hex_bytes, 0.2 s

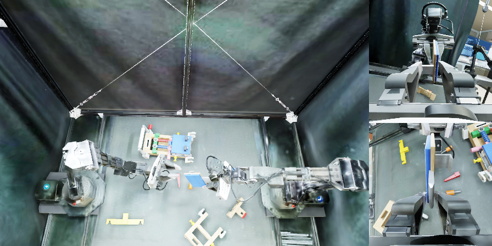R 115 1031 222, -73 68 0, 25 27 93, 11. L 2 1019 270, 94 -29 -18, -26 -27 -93, 28. Camera 1236, 3 90 44, 100 -3 0

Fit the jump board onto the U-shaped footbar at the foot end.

7F880D803800800800FFF8038048028008008008D0
